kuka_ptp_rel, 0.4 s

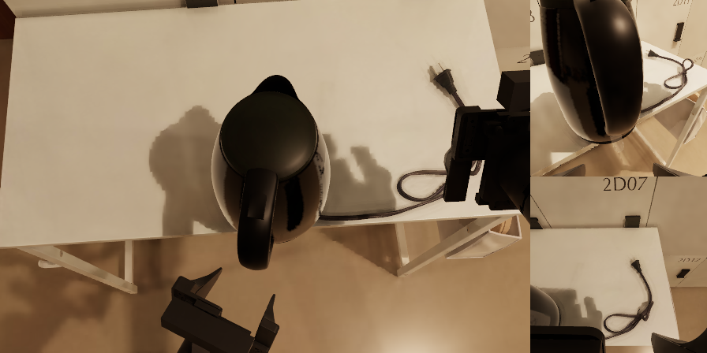R joints -1 72 72 -41 0 0, 339 -258 223, 76 -2 -65, -2 -100 0, 74. L joints -55 67 17 30 -24 -8, 235 22 77, 82 -47 -31, -50 -87 -1, 74. Camera 159 -13 785, 31 -1 -95, -7 -100 -2

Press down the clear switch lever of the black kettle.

L: PTP_REL {A1 -0.31, A2 -1.47, A3 0.58, A4 -2.90, A5 -0.29, A6 -0.27}
